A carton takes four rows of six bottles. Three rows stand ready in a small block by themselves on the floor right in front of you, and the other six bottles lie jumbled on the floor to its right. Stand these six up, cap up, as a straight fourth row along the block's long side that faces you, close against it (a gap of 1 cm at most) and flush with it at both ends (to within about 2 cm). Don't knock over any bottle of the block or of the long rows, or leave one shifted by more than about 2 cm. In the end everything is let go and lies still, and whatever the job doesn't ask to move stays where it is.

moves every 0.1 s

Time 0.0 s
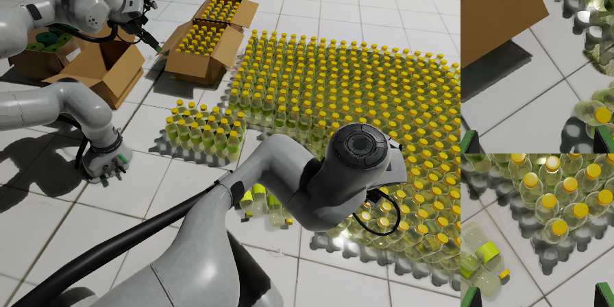C554 R574646329536588531569497428090e454602239 L423646490534588534569501427091e326600375

R502500493500503500461 L508504494500504501461
R504500486500507500461 L516508487500508501461
R508500474500512500464 L527512479500514502466
R511500463500517500474 L537514472500518502476
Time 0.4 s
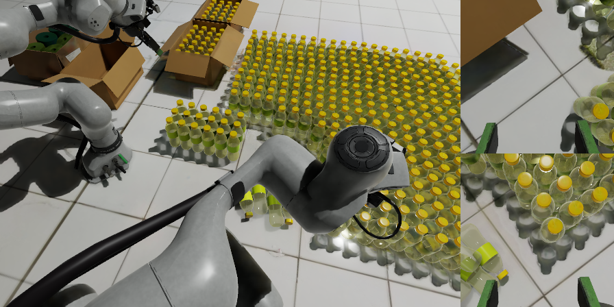C554 R574646328536588530567498426068e453602239 L424648488533589532565503424066e325600376

R511500461499517500484 L539513471500518501486
R509500458499518500494 L542513470500519501500
R508501457499519500500 L542513470500520501500
R507501459499519500500 L541512471500519501500
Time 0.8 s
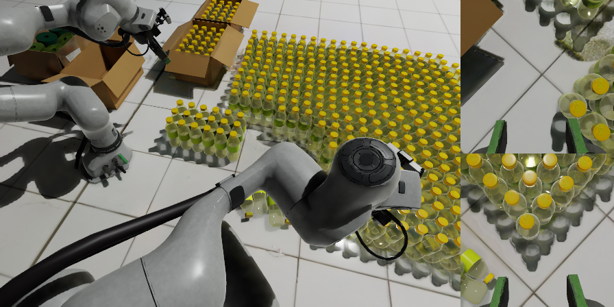C554 R579646316542588524552498415051e447604245 L435652479536590526549505413052e322597383

R507501458499519500500 L542512470500520501500
R507501457498520501500 L543512469500520501500
R507501459498519501500 L542511470500519501500
R507500458498519501500 L543511470500520501500
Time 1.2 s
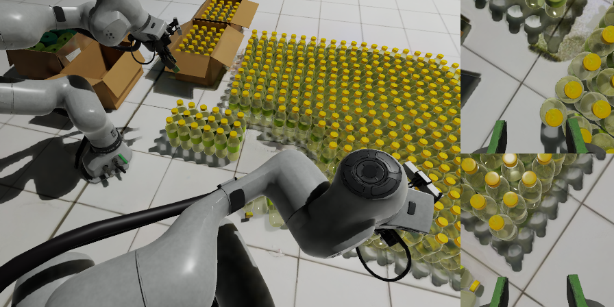C554 R582646305545588516536498407051e443605250 L446657471538591519532507405052e322593391

R507500458498519501500 L544510469500520501500
R507500460499518501500 L542508471500519501500
R507500459499514501500 L544507470500519501500
R508500459499511501500 L545507470500520501500
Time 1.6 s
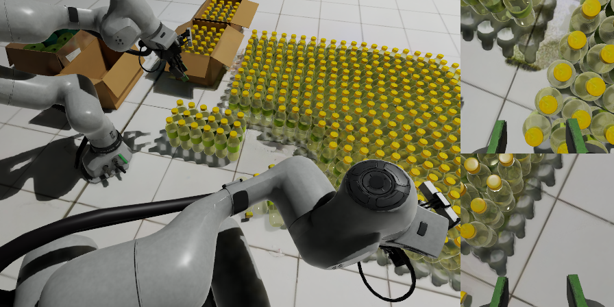C554 R585646295547588509522498403051e440605256 L456660463539591513514509401052e326588400

R508500460499508501500 L544506471500519501500
R508500464499505501500 L545507470500520501500
R508499467499503501500 L545508469501520501500
R509498471 L544508470501519501500
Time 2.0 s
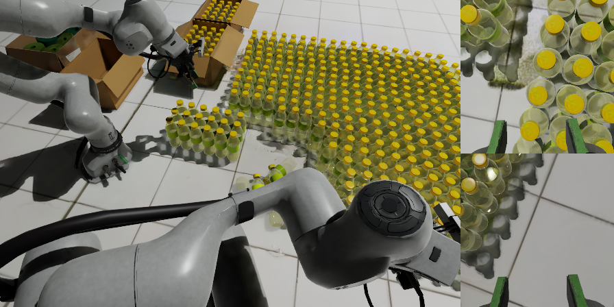C554 R586646286547588507516499401051e439605258 L465663456539592508497510401052e331583407

R508497476 L544508469501519501500
R508496480 L545508469501520501500
R508496483 L544508470500519501500
R508496486 L545509469500519501500
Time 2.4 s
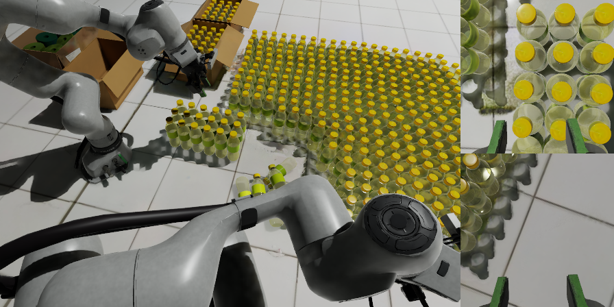C554 R587647282547588507516499401051e439605258 L477667446538593502476512404052e342578414

R507496489e507492498 L546509469501519501500
R506496491e507493498 L544509470501519501500
R506496492 L544510470501519501500
R506496494 L545510469501519500500
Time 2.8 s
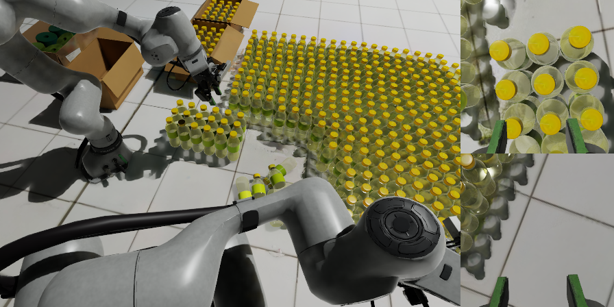C554 R588647280547588506516499401051e439605258 L487670438536593498459514410052e353575418

R505496495 L543510471501518500500
R505496496 L544511470501519500500
R505496496 L545512470501519500500
R505496496 L543511471501518500500
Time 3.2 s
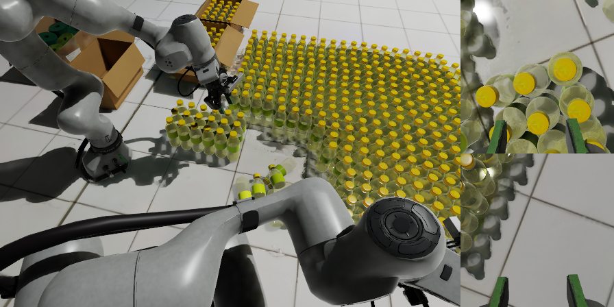C554 R588647280547588506516499401051e439605258 L497674429534594494443515419052e365573420

R505496496 L544513471501519500500
R505496496 L544514470501519500500
R505497496 L543514471501518499500
R504498498 L543515471501518499500
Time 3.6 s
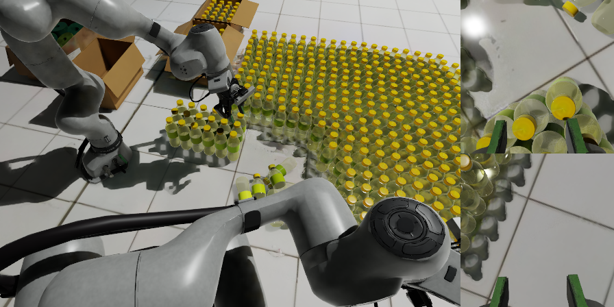C554 R588646279547588505515498401051e440605258 L506678422532594490431516430052e376574420

R502499500 L544516470502519499500
L542516471502518499500
L542518470502519499500
L542520468501519499500
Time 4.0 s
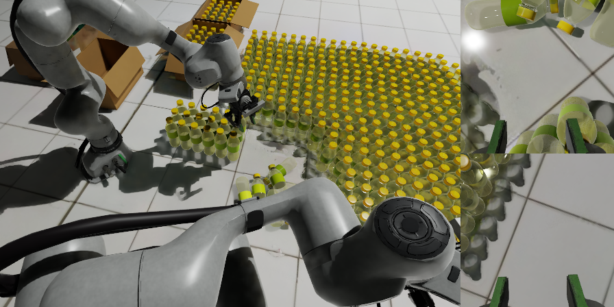C554 R589646279547588505516498401051e441604258 L516683415530595487419518444052e388576419

L540520470501518499500
L540523470501518498500
L539525470501519498500
Re502501494 L537524471501518498500
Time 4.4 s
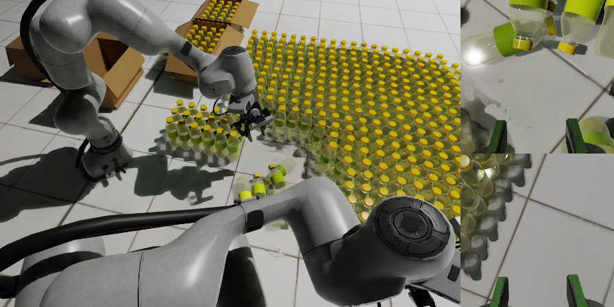C554 R589646279547588505516497401051e441604258 L526691406527595484409519462052e402581418

Re502501494 L536528473501515498500
L535530475500512498500
L532530477500510498500
L525522483500507498500
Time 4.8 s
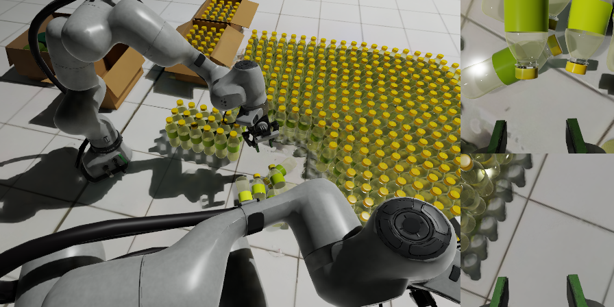C554 R589646279547588506517497402051e441604257 L533700400525595482406520473052e412586417

L520519486499504499500
L517516489
L514514490
L513513490
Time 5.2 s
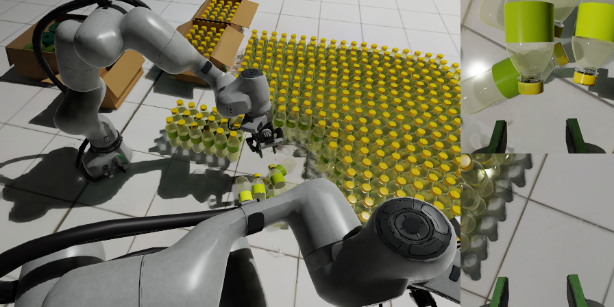C554 R589646279547588506517497402051e441604256 L537706398524595482405519475052e417590416

L511512490
L510509491
L509507492
L508506493
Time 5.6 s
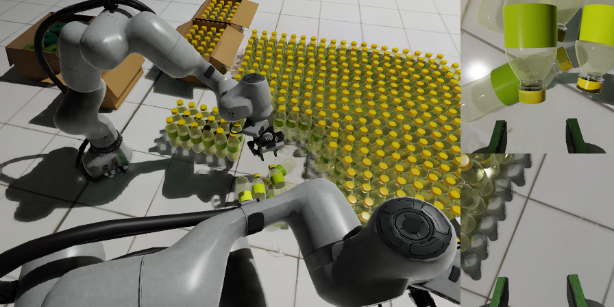C554 R589646279547588506516498401051e441604256 L538709397524595481405519475052e419592416

L508507493
L508507493
L507505493
L506502493
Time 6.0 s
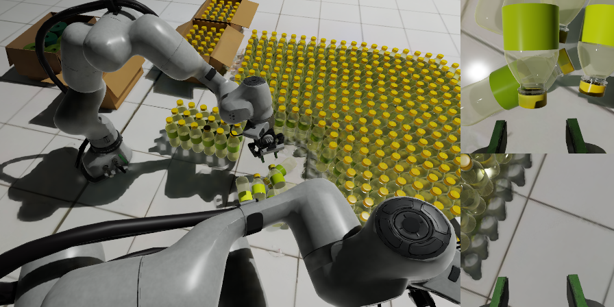C554 R589646279547588506516498401051e441604256 L539711397524595481405519475052e421593416

L505500494
L505498494
L505498495
L505498495
L504498495
L504498495
L510511490499502497500
L516524486499503497500
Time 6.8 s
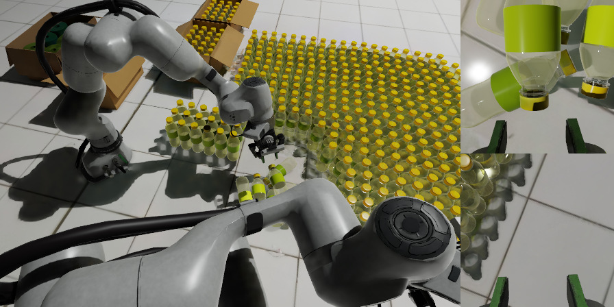C554 R589646279547588506516498401051e441604256 L539712396525595481405520476052e422594416

L517534485498503497500
L516539486498502498500
L514533490
L513525492
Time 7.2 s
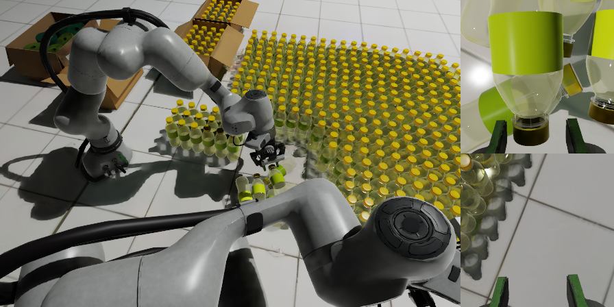C554 R589646279547588506516498401051e441604256 L542723393525595481405521477052e428600415

L511513494
L509506495
L507500496499501498460
L506498496499501498460
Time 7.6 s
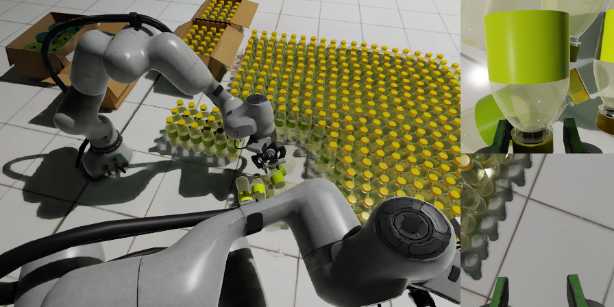C554 R589646279547588506516498401051e441604256 L543726393525595481405521477048e430602415

L505497496499500498460
L505498496499500499463
L504498496499500499471
L504498496499500499471
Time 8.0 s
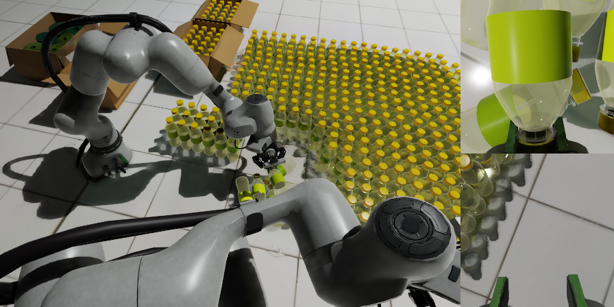C554 R589646279547588506516498401051e441604256 L543726393526595481405521477030e430602415

L504498496499500499471
L504498496
L504498496
L504498496
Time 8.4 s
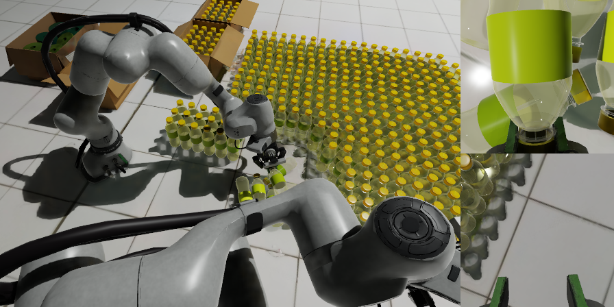C554 R589646279547588506516498401051e441604256 L543726393526595481405521477030e430602415

L503498496
L501492497502500500490
L499484499505499501490
L497473499511498502490
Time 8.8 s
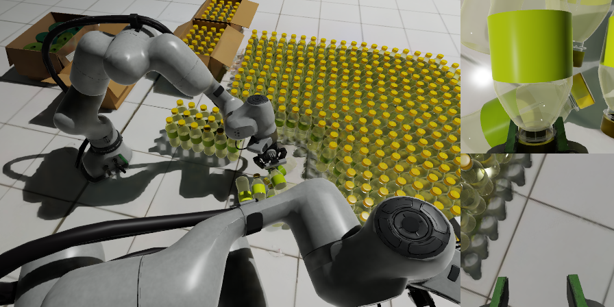C554 R589646279547588506516498401051e441604256 L544726392526595482405522478030e430602413

L493463500516497504490
L491456498519495506490
L490452498521494507490
L490448499522494507490
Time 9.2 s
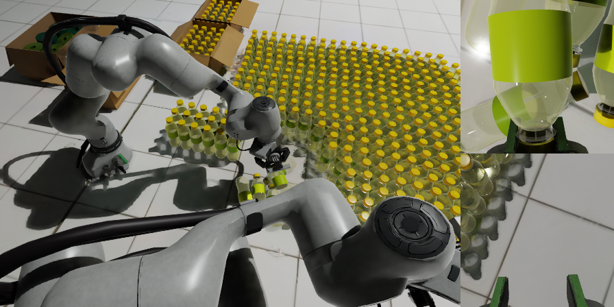C554 R589646279547588506516498401051e441604256 L544717389522598498404521480030e426600405

L490444501523495507490
L487437504523495506490
L483430507523495506490
L471427512523495505490
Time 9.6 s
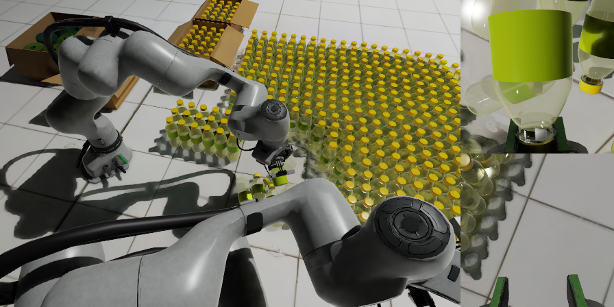C554 R589646279547588506516498401051e441604256 L541702386515597519403519483030e421597399

L460426517523496505490
L447432521523497504490
L438438524523498504490
L436449525521498504490
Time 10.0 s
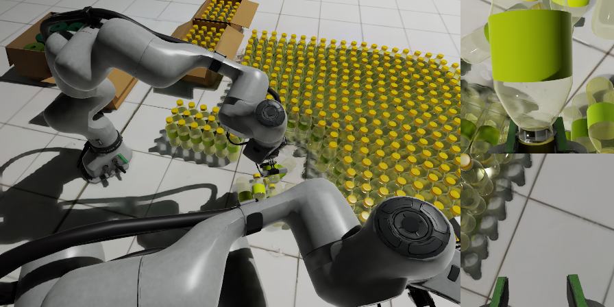C554 R589646279547588506516498401051e441604256 L529684388510592539402517487030e413591397

L436459525519499503490
L441467524517499502490
L443472524517500502490
L443474524517500502490
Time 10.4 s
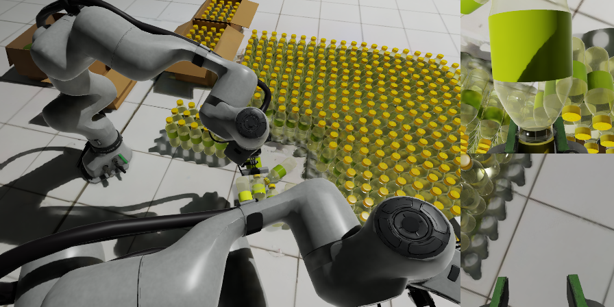C554 R589646279547588506516498401051e441604256 L514677390507585552401514490030e404585399

L447476522516500501490
L446477521516501500490
L445477521517502500490
L448478520516502500490
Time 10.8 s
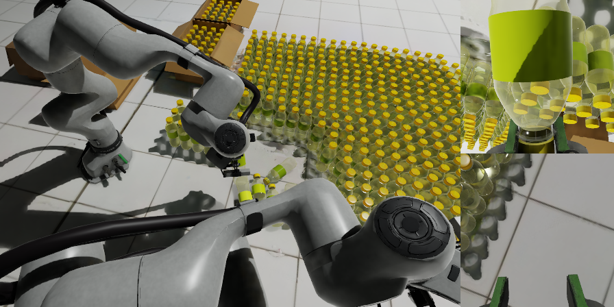C554 R589646279547588506516498401051e441604256 L501674393505577563401511494029e398581400

L447479520517503500490
L447480521517504499490
L452482521516504499490
L451483521516505499490
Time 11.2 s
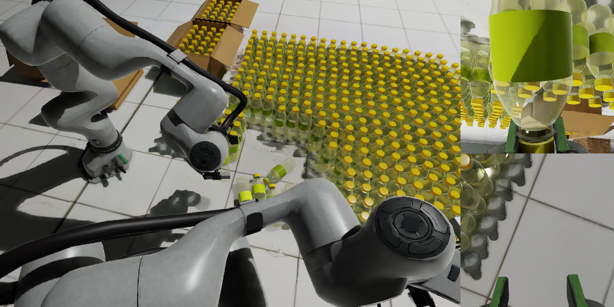C554 R589646279547588506516498401051e441604256 L488673394505568573400508499029e392579402

L450484521517505498490
L454484520516505498490
L453486520516506497490
L452488521517507497490
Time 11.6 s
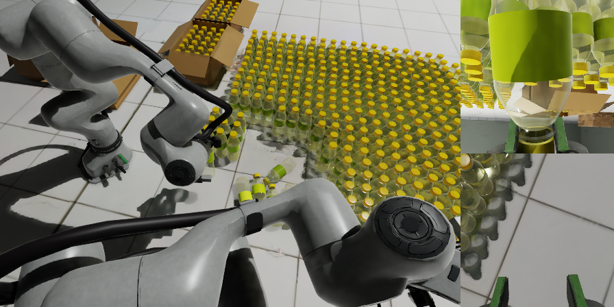C554 R589646279547588506516498401051e441604256 L475674396507558581400505505029e387577404

L457488521516507497490
L456490521516507497490
L456491521516508496490
L460491521515508496490
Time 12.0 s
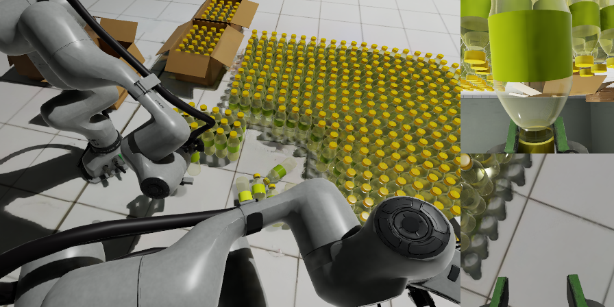C554 R589646279547588506516498401051e441604256 L462677398511548587401502511029e383576405

L459493522516509496490
L459495522516509496490
L462495522516509495490
L463497524515510495490
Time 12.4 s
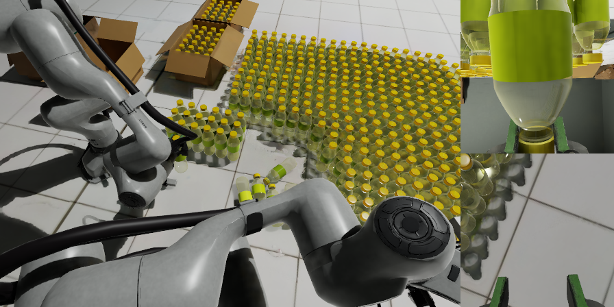C554 R589646279547588506516498401051e441604256 L449681401517537591402499518029e380575405

L465499525515510495490
L468499525514510495490
L480493521511508494490
L486492521508507494490
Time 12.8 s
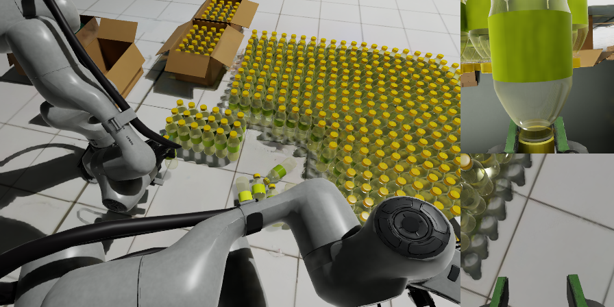C554 R589646279547588506516498401051e441604256 L439686406523528593403497524029e378575404

L491492520507505494490
L493492520506505495490
L495493518505505495490
L496493516504505495490
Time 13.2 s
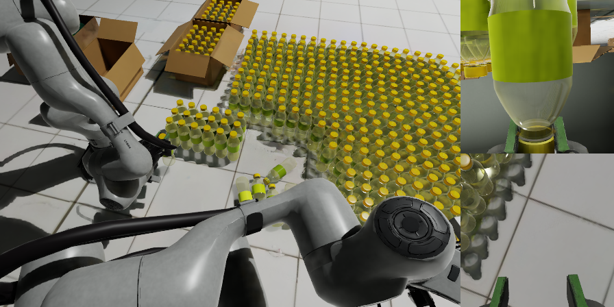C554 R589646279547588506516498401051e441604256 L435688410524524594403497525029e378575403

L499493512503505495490
L501493511502505495490
L502493511502505496490
L502494511502505496490
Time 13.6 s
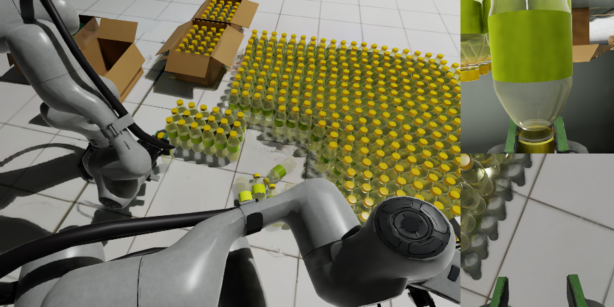C554 R589646279547588506516498401051e441604256 L433689412524523594403497525029e378575403

L502494512501505496490
L503494511501505495490
L505492509501504495490
L506490507501504495490
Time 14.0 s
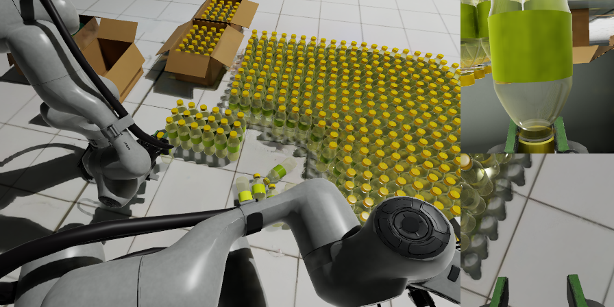C554 R589646279547588505516498401051e441604256 L432690414524523594403497526029e378575403

L506489506501504496490
L507489505501504496490
L507489505501504496490
L507489505501504496490
L507489505501504496490
L506489505501504496490
L504490505501503497490
